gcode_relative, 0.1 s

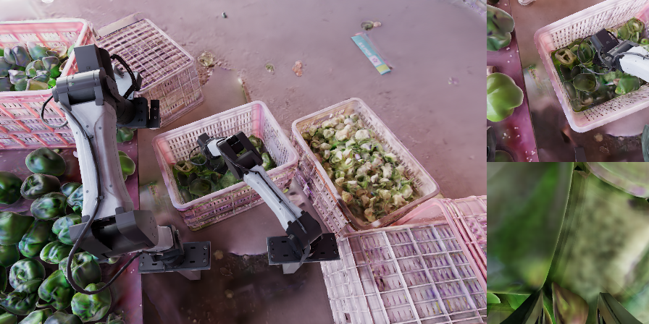R 435 73 91, 13 -4 -99, -43 -90 -2, 37. L 280 233 665, 47 -1 -88, -3 -100 -1, 98. Camera -180 -18 1202, 51 -1 -86, -6 -100 -2

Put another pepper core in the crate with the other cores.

T1 G91 G1 X0.1 Y-0.4 Z-0.1 A0.0 B0.0 C0.0 S32.3
